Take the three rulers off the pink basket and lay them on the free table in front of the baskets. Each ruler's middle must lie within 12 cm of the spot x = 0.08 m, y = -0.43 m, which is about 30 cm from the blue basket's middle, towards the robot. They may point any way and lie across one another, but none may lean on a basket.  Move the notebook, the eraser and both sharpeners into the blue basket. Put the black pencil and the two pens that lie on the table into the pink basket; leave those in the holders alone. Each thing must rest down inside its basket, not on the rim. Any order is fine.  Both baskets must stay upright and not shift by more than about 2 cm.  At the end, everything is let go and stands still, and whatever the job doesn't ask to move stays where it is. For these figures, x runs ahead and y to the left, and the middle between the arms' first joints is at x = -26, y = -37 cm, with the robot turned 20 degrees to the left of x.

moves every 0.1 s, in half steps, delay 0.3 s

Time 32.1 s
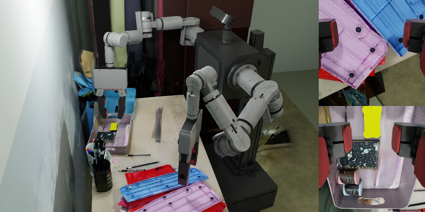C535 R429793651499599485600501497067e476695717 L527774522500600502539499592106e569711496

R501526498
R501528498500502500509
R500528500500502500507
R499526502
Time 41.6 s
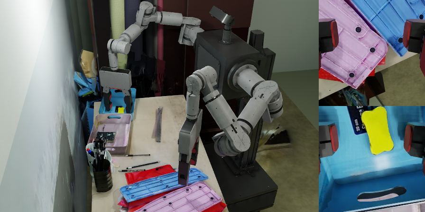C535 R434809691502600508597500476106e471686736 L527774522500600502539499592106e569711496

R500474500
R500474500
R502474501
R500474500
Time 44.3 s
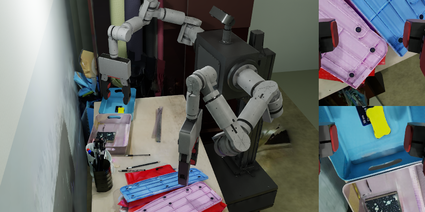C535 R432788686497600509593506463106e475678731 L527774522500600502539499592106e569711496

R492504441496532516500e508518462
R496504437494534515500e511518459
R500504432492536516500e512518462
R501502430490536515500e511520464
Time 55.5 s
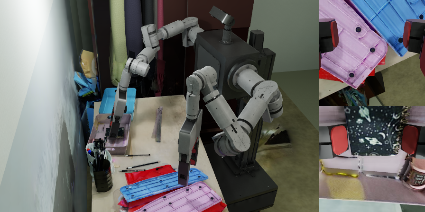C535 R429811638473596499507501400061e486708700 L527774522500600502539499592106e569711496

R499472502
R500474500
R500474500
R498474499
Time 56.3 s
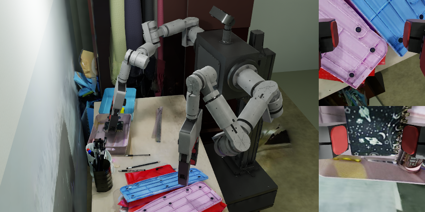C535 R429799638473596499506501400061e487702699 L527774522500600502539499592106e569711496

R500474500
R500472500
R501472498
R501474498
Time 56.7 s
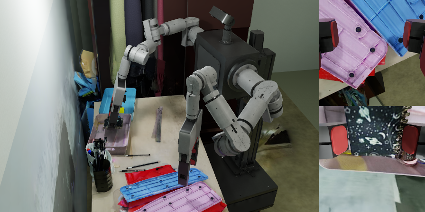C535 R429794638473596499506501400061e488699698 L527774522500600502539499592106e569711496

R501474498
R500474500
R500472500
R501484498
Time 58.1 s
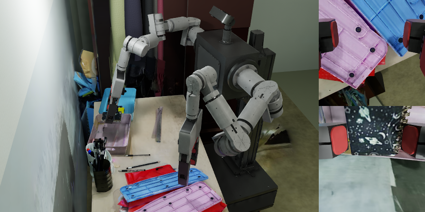C535 R424778635468595496508499400061e493688696 L527774522500600502539499592106e569711496

R451430494492494522500e476444557
R463452520496496518500e478438569
R474484559503500510500e487434570
R483510596505506504500e493432574
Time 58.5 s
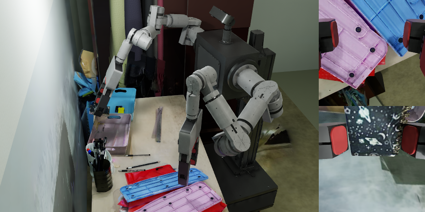C535 R413764630454588488513493401061e488681705 L527774522500600502539499592106e569711496

R495536633508514496500e499432583
R508556667508522490500e506436581
R520566691507528486500e511438583
R534568701506534483500e518446577
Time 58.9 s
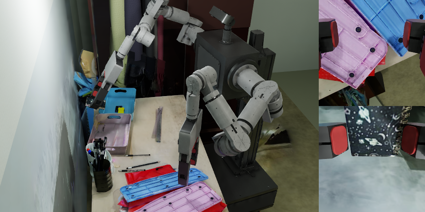C535 R408762644448585490511495401061e485667720 L527774522500600502539499592106e569711496

R545564698506538483500e522454568
R555556679504536484500e522462560
R555546649503532486500e520470550
R547532609502526490500e515480535
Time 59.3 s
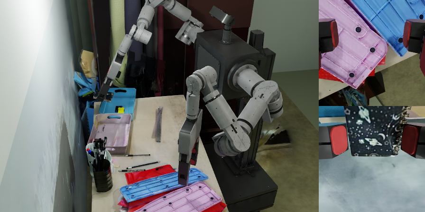C535 R413776685457590506489502401061e488655737 L527774522500600502539499592106e569711496

R529518560500516494500e511488523
R511506521e505496510
R503502503
hold
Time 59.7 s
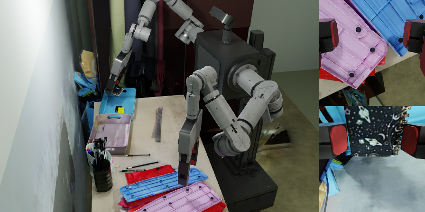C535 R424785714468593517468506405061e491649746 L527774522500600502539499592106e569711496

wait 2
R500510500
R500522500
R500526500
R499526502
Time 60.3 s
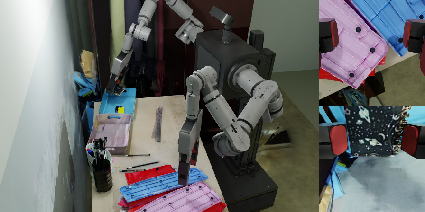C535 R424786715468593517467506406061e491649747 L527774522500600502539499592106e569711496

R500526500
R500526500
R500528500
R500528500
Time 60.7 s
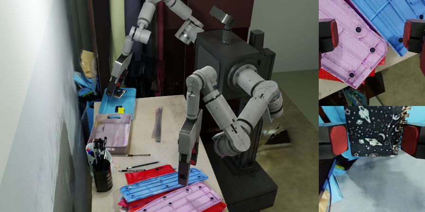C535 R424791715469594516467505406061e490650746 L527774522500600502539499592106e569711496

R500526500
R500526500
R502526501
R502526501
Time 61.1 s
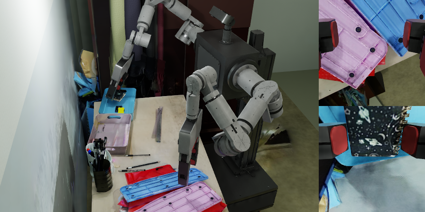C535 R424797715469594516467505406061e488653744 L527774522500600502539499592106e569711496

R501526498
R500526500
R500528500
R500528500
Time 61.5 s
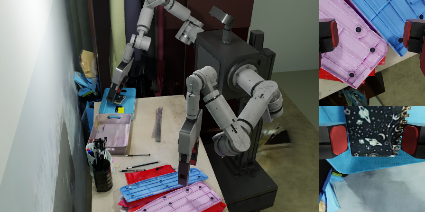C535 R424802715469593516467505406061e486655742 L527774522500600502539499592106e569711496

R500514500500498500540
R502500501500498500540
R500498500500500500530
R500498500500500500518
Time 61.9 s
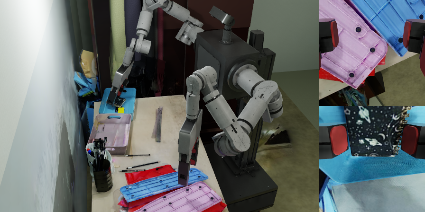C535 R424808715469594516467505406068e484657741 L527774522500600502539499592106e569711496

R500496500500500500506
hold
R500488500
R502478501
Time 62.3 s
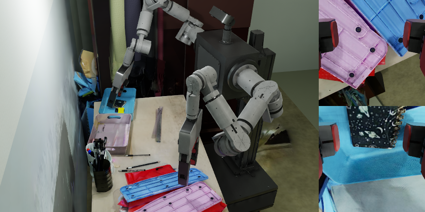C535 R424808715468593516468505406106e484657741 L527774522500600502539499592106e569711496

R500476500
R500476500
R500476500
R499474502
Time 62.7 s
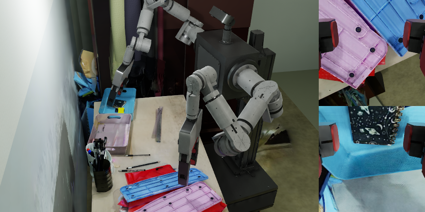C535 R424805715468593516468505406106e485656742 L527774522500600502539499592106e569711496

R499474502
R500476500
R500476500
R500474500
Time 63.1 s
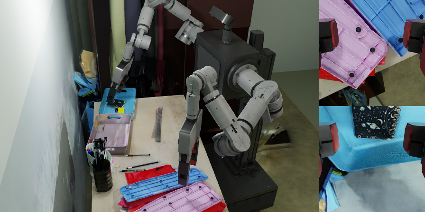C535 R424799715468593516468506406106e487653743 L527774522500600502539499592106e569711496

R500474500
R502476501
R502476501
R500476500
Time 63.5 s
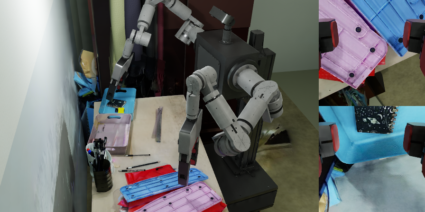C535 R424794715468593516468506406106e489651745 L527774522500600502539499592106e569711496

R499476502
R499476502
R500486500
R500496500
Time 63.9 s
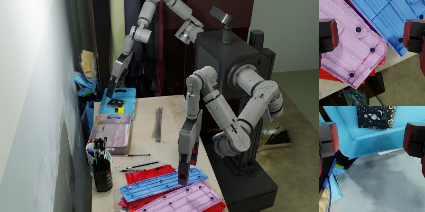C535 R424789715468593516468506406106e491649746 L527774522500600502539499592106e569711496

hold
hold
R498500495500498500500e498502499
R490498481502490501500e496506494
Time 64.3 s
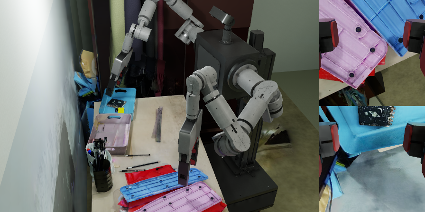C535 R424786715468593516468505406106e491649747 L527774522500600502539499592106e569711496

R481496461504480501500e492510486
R471494440505472504500e488516481
R467492423507462505500e484520475
R462492407507456505500e481524471
R461490394508452507500e480530467
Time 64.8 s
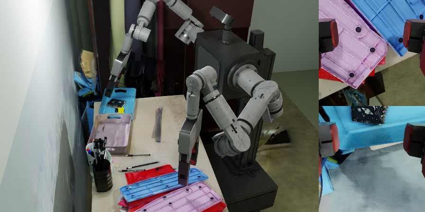C535 R421785710466593515477507403106e490650745 L527774522500600502539499592106e569711496

R463488382509446510500e480534463
R467486372511444511500e479540458
R469486367511444511500e479546454
R473486368511444511500e481550452
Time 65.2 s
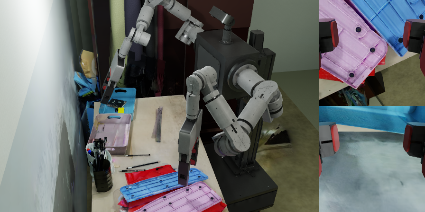C535 R413783688458590506511512401106e486656738 L527774522500600502539499592106e569711496

R477486372513446511500e483552453
R482486378512450513500e487554450
R487490386512452513500e490554453
R489492398515456512500e493556455
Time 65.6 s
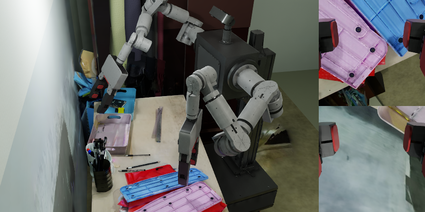C535 R406779656450586492553524419106e482667728 L527774522500600502539499592106e569711496

R490496413515460512500e498556454
R493502427513464511500e500552461
R495506438514468509500e503550465
R494508453514474507500e505548463
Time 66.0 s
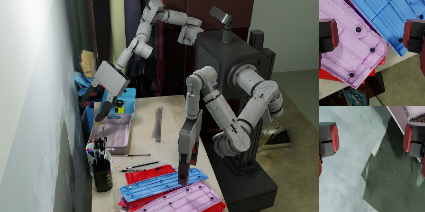C535 R403777636446583484572535441106e480678719 L527774522500600502539499592106e569711496

R496514466515478506500e507544469
R498518476513480505500e507536475
R500518483511484504500e504530482
R500514489509488504500e506526485
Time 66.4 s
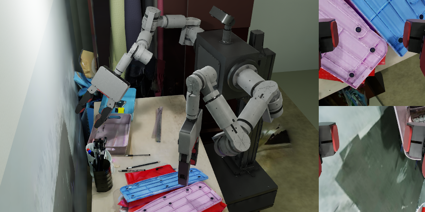C535 R401778624445581480581546462106e481688712 L527774522500600502539499592106e569711496

R500512494507490503500e504518491
R499508497504494500500e502510494
Re501504496
hold
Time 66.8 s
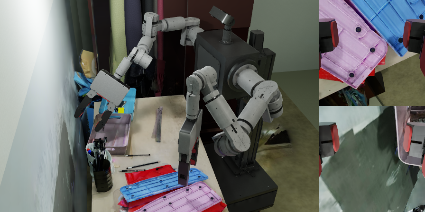C535 R401781621444581480583551475106e482694707 L527774522500600502539499592106e569711496

hold
hold
hold
R498510495
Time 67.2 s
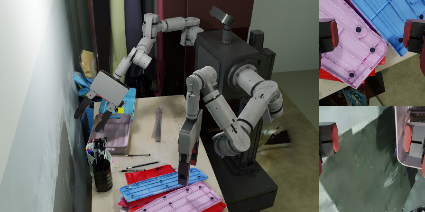C535 R401782621445581481583551477106e482695706 L527774522500600502539499592106e569711496

R495522492
R495526492
R495526490
R493526489
R493526489
R496526492
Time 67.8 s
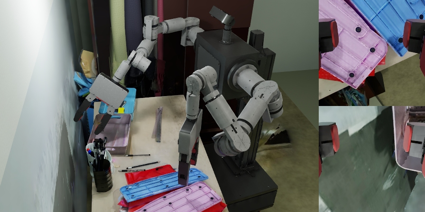C535 R400786620445582481583550477106e484698704 L527774522500600502539499592106e569711496

R500526494
R510522497
R519518501e490522509
R522516504e489524513
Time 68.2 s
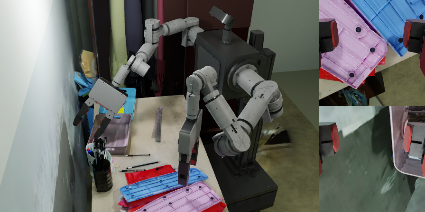C535 R399792618445582481583550477106e485701702 L527774522500600502539499592106e569711496

R518518509
R521514506
R526510505
R527506508
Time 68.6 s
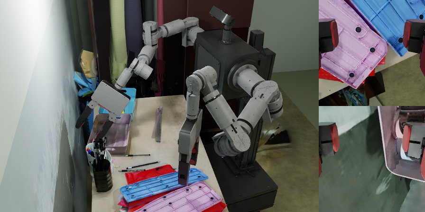C535 R402795617445581480583551477106e484705703 L527774522500600502539499592106e569711496

R527504508
R528504506
R528502506
R528502506
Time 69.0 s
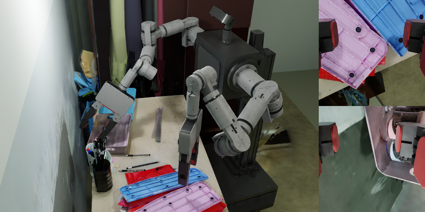C535 R407796618445581480583551477102e482706706 L527774522500600502539499592106e569711496

R528502506
R528502506e499512504
R528502506e499514502
R519496505
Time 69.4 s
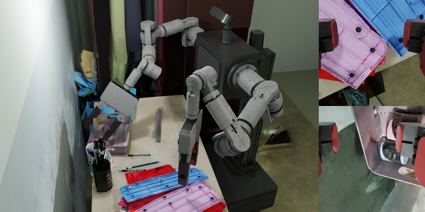C535 R413796619445581480583551477103e481706708 L527774522500600502539499592106e569711496

R512488502
R504480501
R497474503499502497500
R506490502495500485500
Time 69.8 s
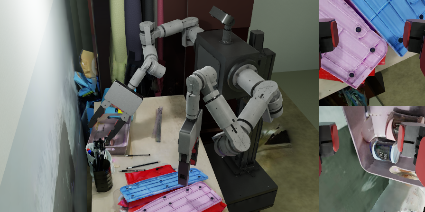C535 R418795620445581480583551477106e480707709 L527774522500600502539499592106e569711496

R514506503493496474500
R518514504492496471500
R515516506493496474500
R509512504496498483500
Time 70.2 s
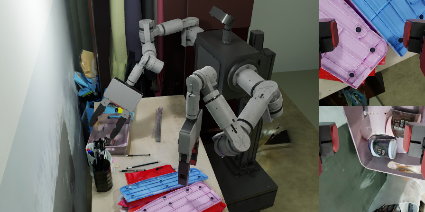C535 R421794621454586478588541478106e478704711 L527774522500600502539499592106e569711496

R510510502497498486500
R514512503496498483500
R513512505494498483500
R509512504496498483500
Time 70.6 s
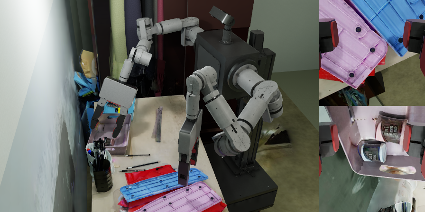C535 R424796621468591473594527478106e476704716 L527774522500600502539499592106e569711496

R510510502497498486500
R510510502496498488500
R510508502496498488500
R504506501497500490500
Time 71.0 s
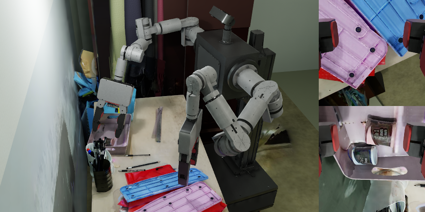C535 R425798622478593471596516478106e475705717 L527774522500600502539499592106e569711496

R506494502497500490500
R510484502498498489500
R506478500498498493500
R503472499
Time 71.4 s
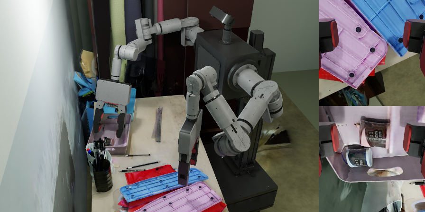C535 R427800622486594468597508479106e475705716 L527774522500600502539499592106e569711496

R500482500
R500496500
hold
hold
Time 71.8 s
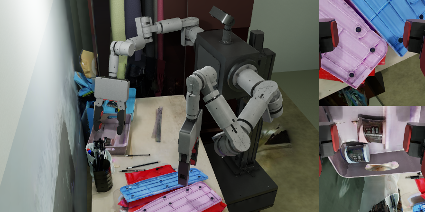C535 R427795622490594466598503480106e476702715 L527774522500600502539499592106e569711496

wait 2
R498508495500504500500
R499518491500506500500
R500522489500506500500
R500522489500508500500
R500522489500506500500
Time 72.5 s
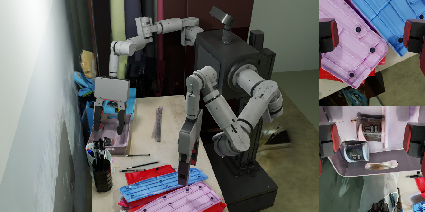C535 R428796622490594467598503479106e477702714 L527774522500600502539499592106e569711496

R498522489500504500500
R497522490
R499522491
R497522490
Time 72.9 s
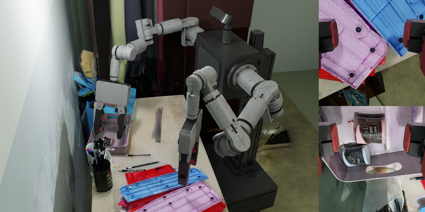C535 R428800619488594467596503474106e478704712 L527774522500600502539499592106e569711496

R496522492
R498522493
R499522491
R499518491
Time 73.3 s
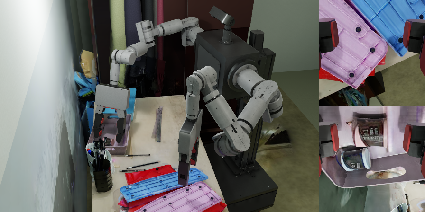C535 R427805618488594468596503473106e480706709 L527774522500600502539499592106e569711496

R498514493
R499506497500500500460
R501502498500500500460
R500500500500500500460
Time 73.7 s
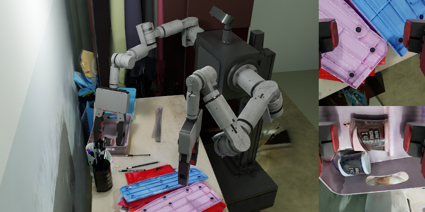C535 R426810616488594468596503473106e482707706 L527774522500600502539499592106e569711496

R500500500500500500460e495506507
R500500500500500500460
R500500500500500500479
R500500500500500500484
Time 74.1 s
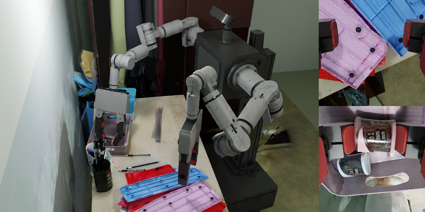C535 R426810616488594468596503473042e483707705 L527774522500600502539499592106e569711496

R500500500500500500484
R500500500500500500484
R501490503
R502478505
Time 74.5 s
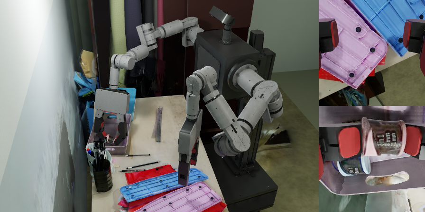C535 R426810616488594467596503473026e483707705 L527774522500600502539499592106e569711496

R502476505
R500476506
R500476506
R500474506
R500474504
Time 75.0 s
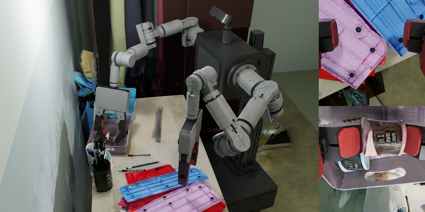C535 R427806616488594467596503474026e481706707 L527774522500600502539499592106e569711496

R500476504
R500474504
R500474504
R499474502
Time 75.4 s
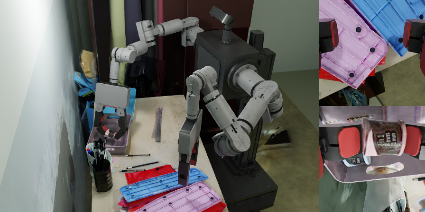C535 R427801618488594468596504474026e480704708 L527774522500600502539499592106e569711496

R500474500
R500474500
R500474500
R500474500
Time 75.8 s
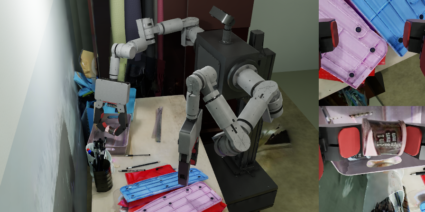C535 R427796618488594467596503473026e480701709 L527774522500600502539499592106e569711496

R501474498
R501474498
R501474498
R500474500
